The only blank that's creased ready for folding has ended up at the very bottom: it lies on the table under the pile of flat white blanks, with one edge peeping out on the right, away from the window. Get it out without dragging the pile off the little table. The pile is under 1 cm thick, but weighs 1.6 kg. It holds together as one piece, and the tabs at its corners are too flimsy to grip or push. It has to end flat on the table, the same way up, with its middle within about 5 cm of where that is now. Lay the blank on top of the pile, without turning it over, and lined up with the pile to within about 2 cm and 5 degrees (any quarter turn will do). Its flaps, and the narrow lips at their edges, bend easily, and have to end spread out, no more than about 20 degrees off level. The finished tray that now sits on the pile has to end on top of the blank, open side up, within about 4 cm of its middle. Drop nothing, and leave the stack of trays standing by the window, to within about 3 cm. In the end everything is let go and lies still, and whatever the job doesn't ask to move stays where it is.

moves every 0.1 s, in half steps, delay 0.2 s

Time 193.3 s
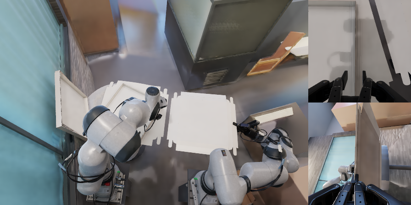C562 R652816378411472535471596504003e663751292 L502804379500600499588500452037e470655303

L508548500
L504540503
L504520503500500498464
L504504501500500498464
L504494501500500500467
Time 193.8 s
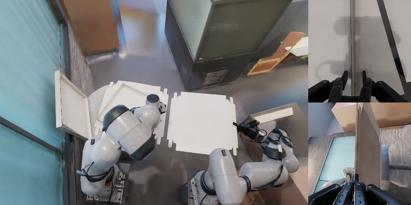C562 R652816378411472535471596504003e663751292 L503816378500600500587500451035e481662306

L500496500500500500477
L500498500500500500486
L500498500500500500495
hold
hold
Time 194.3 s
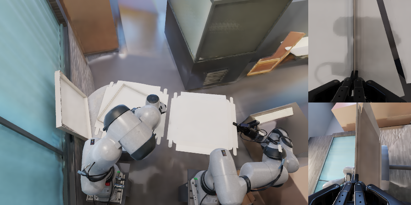C562 R652816378411472535471596504003e663751292 L503817378500600500587500452004e481662306

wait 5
R500482500 L500464502
R500462500 L502430502
R500448500 L510412519498490500497
R500450502 L514422538500480500497e474480476
R498462502 L519440553502476502497e510502484
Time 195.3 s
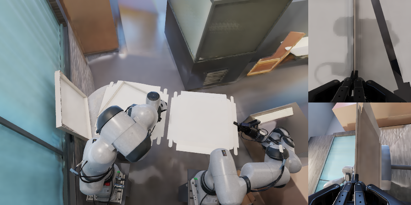C562 R652811378411471535471596504003e664747291 L504807379501600500588499453004e476658304

R498468502 L527452547500478502497
R500472500 L518464543500480502497
R500482500 L508476530500488502497
R500494502 L510480522500490502497
L510482522500488502497
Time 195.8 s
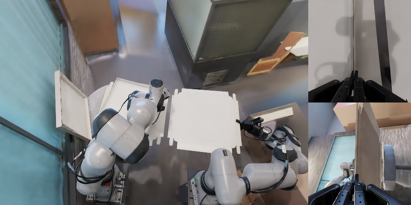C562 R652802377411472535471596504003e666738288 L509793390501600500596499471004e474656301

L511478527500490500497
L508482518500492500497
L505488515502494500497
L506490511500496502497
L506492511500496502497
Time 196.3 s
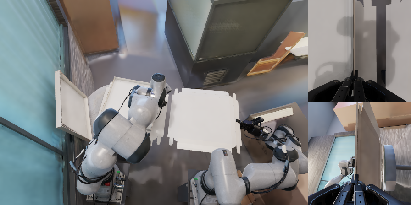C562 R652801378411472535471596504003e667737287 L511788395501600500598499479004e475657301

L505490513500496500497
L505490513500496500497
L504492511500496500497
L505496507
L501502504
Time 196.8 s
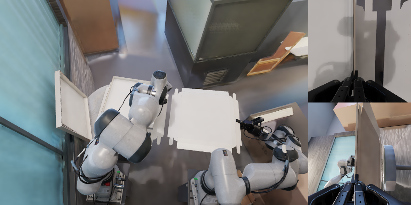C562 R652802378411472536471596504003e667737287 L512786397500600500599500483004e476658301

hold
hold
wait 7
R471500504
R441500510
R419500514
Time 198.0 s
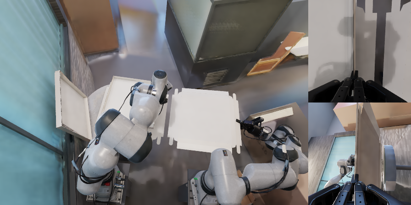C562 R651801378411472535471596504003e667736287 L512786398500600501599500484004e477658302

R453500509
R460498508e503492486
R449498510
R422498512
R449500508
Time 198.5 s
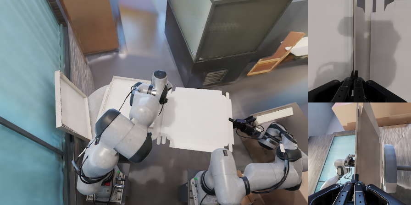C562 R638802380411471535471596504003e667731287 L512786398500600501599500484004e477658302

R460496508
R449496510502502500497
R422498512
R449500510
R460498508
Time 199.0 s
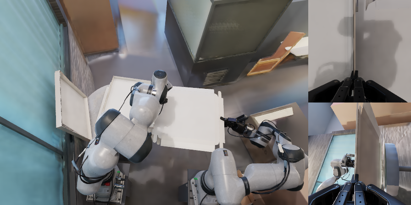C562 R622802383411471535470595505003e667728286 L512786398500600501599500484004e477658302

R451496510
R421498514e501506496
R447500511e501508496
R460498508
R452498506
